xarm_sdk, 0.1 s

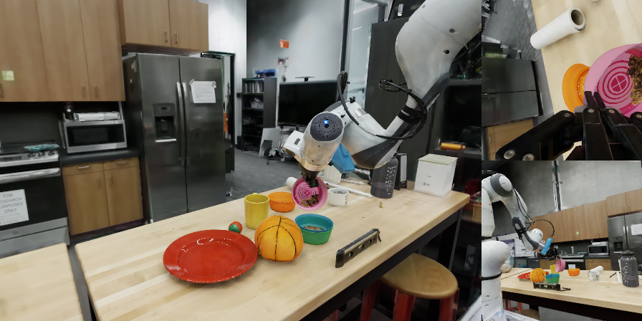R 564 -59 184, 60 -56 -58, -56 23 -80, 2. Camera -27 660 459, 77 -59 -24, -60 -80 0
arm.set_servo_cartesian([563.5, -58.7, 184.0, -125.9, -10.0, -125.8])
arm.set_gripper_position(21)

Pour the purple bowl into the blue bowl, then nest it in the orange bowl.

arm.set_servo_cartesian([529.4, -38.4, 182.4, -112.5, -9.5, -128.0])
arm.set_gripper_position(0)
